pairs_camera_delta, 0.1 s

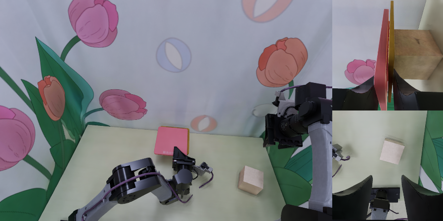R 376 119 609, 3 33 94, 99 10 -6, 49. L 51 191 833, 11 -70 70, -1 71 71, 17. Camera 815, 1 -71 -71

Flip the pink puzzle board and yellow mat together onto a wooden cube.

R: position x=+0 y=+0 z=+0 rotation rx=+0.1 ry=+0.0 rz=+0.0 grip=+1 | L: position x=+1 y=+0 z=+3 rotation rx=-0.1 ry=+0.0 rz=+0.7 grip=-17
